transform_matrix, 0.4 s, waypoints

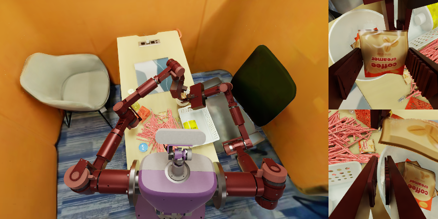R 560 -69 136, 5 76 -65, 99 3 11, 7. L 584 -53 184, -4 -26 -96, -97 24 -2, 49. Camera -91 45 1225, 47 1 -88, 2 -100 0
right matrix: -0.107 0.993 0.051 0.560 0.649 0.031 0.760 -0.069 0.753 0.114 -0.648 0.136; gripper: 0.007
left matrix: -0.237 -0.970 -0.044 0.584 -0.935 0.240 -0.260 -0.053 0.263 -0.020 -0.965 0.184; gripper: 0.049

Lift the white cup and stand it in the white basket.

right matrix: -0.112 0.992 0.050 0.561 0.644 0.034 0.765 -0.067 0.757 0.118 -0.642 0.138; gripper: 0.000
left matrix: -0.068 -0.998 -0.014 0.614 -0.952 0.069 -0.297 -0.077 0.297 -0.007 -0.955 0.183; gripper: 0.036
